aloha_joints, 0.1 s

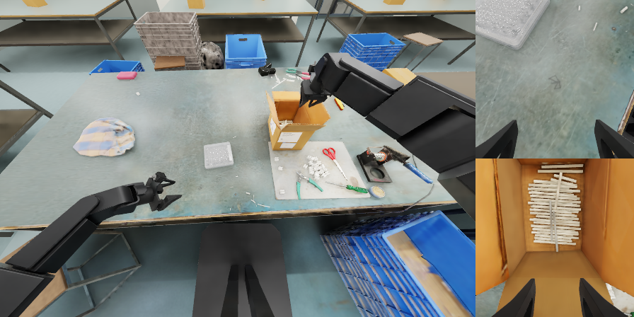R joints -63 33 63 -70 -64 -31 80, 696 -266 264, 20 0 -98, -1 -100 0, 38. L joints -17 -48 -8 99 29 -41 -23, 380 274 111, 40 -58 -71, -82 -57 1, 66. Torso joints 0. Base. Camera 218 23 637, 50 0 -86, -1 -100 0
[-0.303, -0.838, -0.135, 1.726, 0.508, -0.717, -0.403, 0.66, -1.092, 0.579, 1.100, -1.217, -1.116, -0.546, 1.404, 0.38, 0.000, 0.000, 0.000, 0.000]

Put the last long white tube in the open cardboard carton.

[-0.303, -0.838, -0.135, 1.726, 0.508, -0.717, -0.403, 0.67, -1.080, 0.683, 1.101, -1.483, -1.112, -0.711, 1.402, 0.60, 0.000, 0.000, 0.000, 0.000]
